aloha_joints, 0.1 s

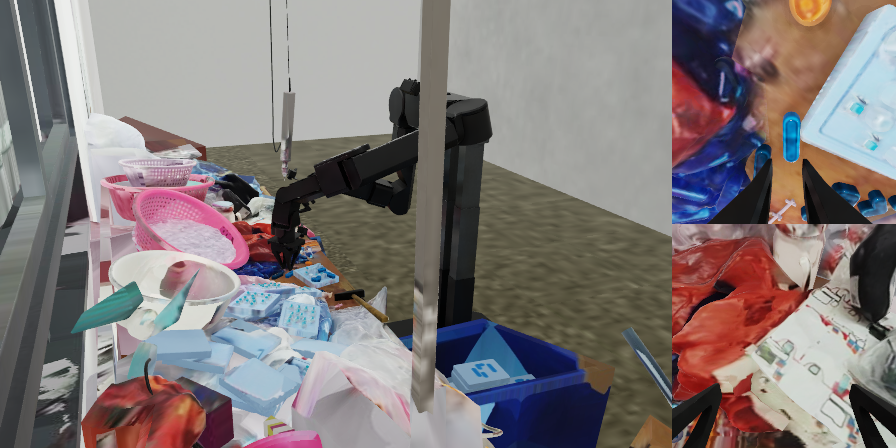R joints -2 6 -2 -108 -5 0 58, 450 -240 118, 80 -2 -60, -1 -100 3, 99. L joints 74 -3 -108 42 -19 -63 21, 542 78 35, -1 -2 -100, -64 76 -1, 23. Camera 976 1756 807, -31 -89 -34, -94 33 0
[1.286, -0.052, -1.888, 0.726, -0.331, -1.096, 0.364, 0.23, -0.043, 0.098, -0.042, -1.881, -0.079, 0.006, 1.006, 0.99]

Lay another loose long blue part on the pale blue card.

[1.279, -0.050, -1.897, 0.718, -0.338, -1.096, 0.372, 0.22, -0.043, 0.098, -0.042, -1.881, -0.079, 0.006, 1.006, 0.99]
